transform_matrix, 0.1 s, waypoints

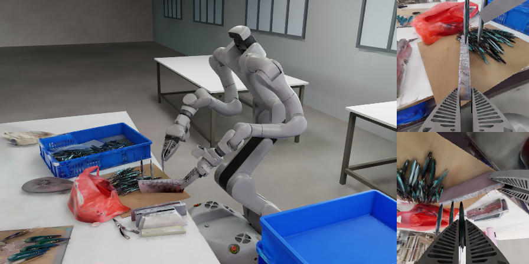R 475 98 167, 63 43 -64, -58 82 -2, 10. L 411 173 42, 65 -29 -70, -41 -91 0, 26. Base. Camera 1011 1639 895, -40 -85 -34, -91 42 0
right matrix: -0.517 -0.577 0.632 0.475 -0.383 0.816 0.432 0.098 -0.766 -0.019 -0.643 0.167; gripper: 0.010
left matrix: 0.641 -0.410 0.649 0.411 -0.291 -0.912 -0.289 0.173 0.710 -0.003 -0.704 0.042; gripper: 0.026
base: 0.000 0.000 0.000

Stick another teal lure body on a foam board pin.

right matrix: -0.539 -0.561 0.628 0.480 -0.354 0.828 0.435 0.108 -0.764 0.012 -0.645 0.157; gripper: 0.000
left matrix: 0.637 -0.414 0.650 0.410 -0.293 -0.910 -0.293 0.173 0.713 -0.004 -0.701 0.042; gripper: 0.019
base: -0.001 0.001 0.000
